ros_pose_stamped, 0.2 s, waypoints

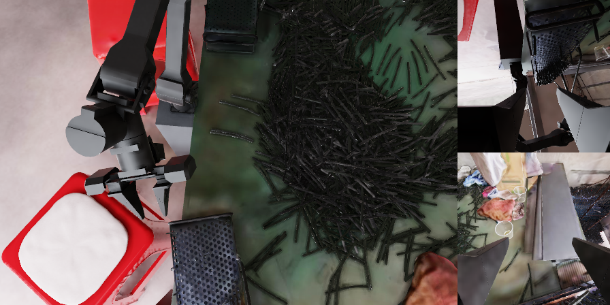R 352 -335 267, 75 -2 -66, -2 -100 1, 86. L 13 21 205, 27 -81 -53, 96 20 19, 41. Camera 153 -1 747, -2 26 -97, 100 9 0
right_pose: {position: {x: 0.3521, y: -0.3346, z: 0.2666}, orientation: {x: 0.911, y: -0.005, z: 0.413, w: 0.006}}
right_gripper: {position: 0.0860}
left_pose: {position: {x: 0.0127, y: 0.0208, z: 0.2051}, orientation: {x: 0.588, y: 0.647, z: -0.236, w: 0.425}}
left_gripper: {position: 0.0407}

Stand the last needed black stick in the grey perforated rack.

finished: true
